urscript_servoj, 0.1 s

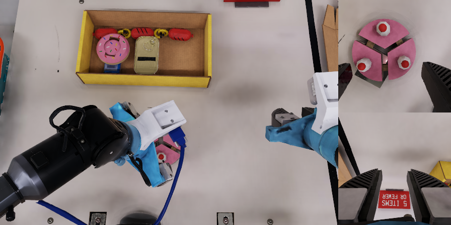R joints 4 61 -42 0 44 0, 273 -267 281, 53 3 -85, -7 100 -1, 38. L joints -49 94 -64 -7 51 15, 222 12 223, 11 -25 -96, -87 -50 3, 95. Camera 122 -29 834, 27 1 -96, 0 -100 -1
servoj([0.0652, 1.0714, -0.7376, -0.0082, 0.7670, 0.0066]) # right
rq_move(155) # right
servoj([-0.8504, 1.6325, -1.1222, -0.1153, 0.8945, 0.2698]) # left
rq_move(3) # left

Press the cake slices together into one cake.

servoj([0.0576, 1.0568, -0.7488, 0.0085, 0.7700, -0.0050]) # right
servoj([-0.8669, 1.6517, -1.1321, -0.0676, 0.8677, 0.2228]) # left
rq_move(0) # left
